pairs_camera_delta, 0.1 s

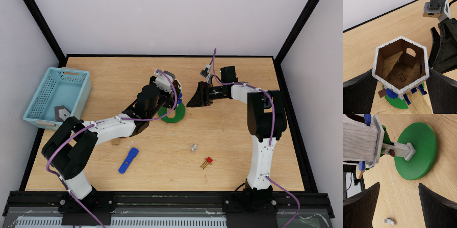R 88 -45 1047, -93 9 36, 37 0 93, 61. L -2 -97 952, 49 -63 60, 86 46 -22, 70. Camera 963, 1 -50 -87

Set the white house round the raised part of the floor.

R: position x=+0 y=+0 z=+0 grip=-1 | L: position x=+1 y=-2 z=+2 rotation rx=+0.3 ry=+0.2 rz=-0.2 grip=-41
